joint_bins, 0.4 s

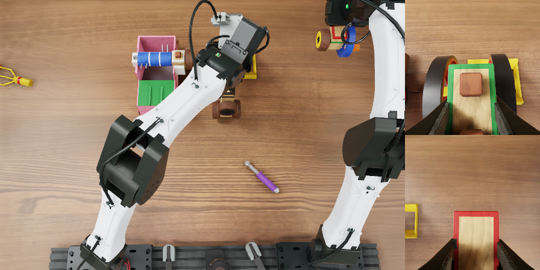R joints -4 126 134 -68 -2 -2, 528 -290 247, 50 -1 -86, -4 -100 -1, 31. L joints -38 127 109 -34 -23 -28, 495 -42 154, 69 -3 -72, -2 -100 2, 31. Camera 20 23 905, 32 0 -95, -2 -100 -1

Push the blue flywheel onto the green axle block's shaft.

128 128 128 128 128 128 0 128 127 125 130 129 128 0
